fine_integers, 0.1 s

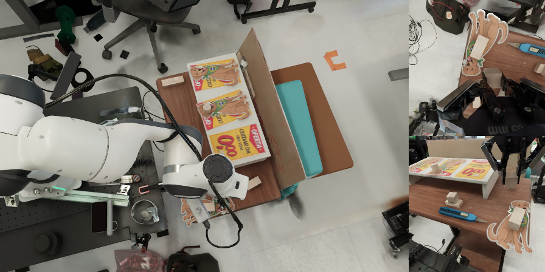R 533 -196 115, 1 -2 -100, -31 95 -3, 29. Camera 459 -324 1159, 7 30 -95, 98 -21 1
53251,-19644,11544,-4876,30923,-408,2917

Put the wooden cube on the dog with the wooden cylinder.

57067,-11247,12650,-4887,31068,78,0
